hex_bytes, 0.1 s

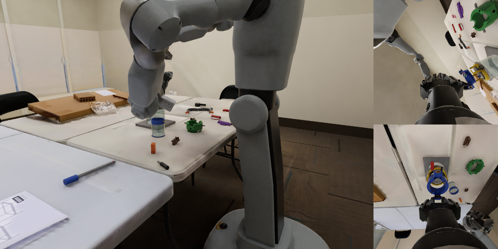R -194 179 1178, -27 87 -42, 84 0 -54, 26. L -72 100 1090, 24 -23 94, -46 83 32, 22. Camera 371, 0 29 96, 100 0 0

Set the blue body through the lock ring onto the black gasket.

8047FC805800800800FFF800800800800800800C5F
